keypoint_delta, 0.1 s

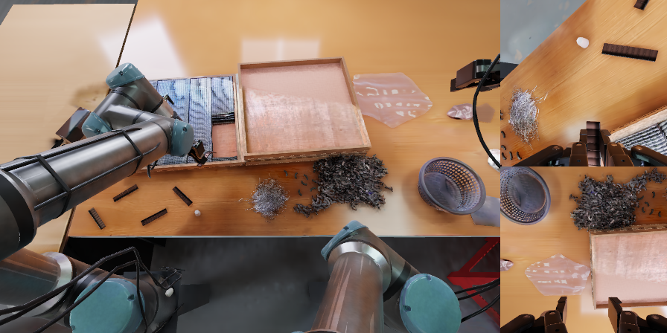R 392 360 324, 1 88 47, -100 1 1, 48. L -163 702 347, 43 87 -26, -76 50 41, 17. Camera 787, -1 91 42, 100 2 0

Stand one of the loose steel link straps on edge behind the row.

R500500500496500500505500500 L487505511532481484504494498
